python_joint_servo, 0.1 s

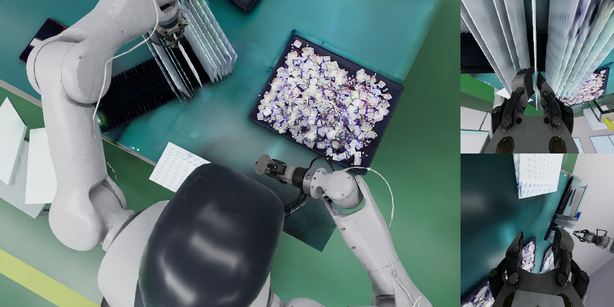R joints -30 -34 20 -113 -141 -23 -48, 306 -25 103, -12 81 -58, -8 57 82, 60. L joints 132 65 -96 -71 -106 41 -43, 503 375 165, 5 -3 -100, 85 -52 6, 2. Camera 133 -14 1195, 15 8 -99, 50 -87 0
right.servo_j([-0.528, -0.589, 0.341, -1.969, -2.461, -0.395, -0.832])
right.gripper.move(0.060)
left.servo_j([2.296, 1.135, -1.673, -1.237, -1.858, 0.710, -0.751])
left.gripper.move(0.002)

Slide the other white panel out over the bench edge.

right.servo_j([-0.519, -0.464, 0.368, -1.949, -2.443, -0.308, -0.923])
left.servo_j([2.326, 1.148, -1.658, -1.238, -1.883, 0.687, -0.728])
left.gripper.move(0.000)
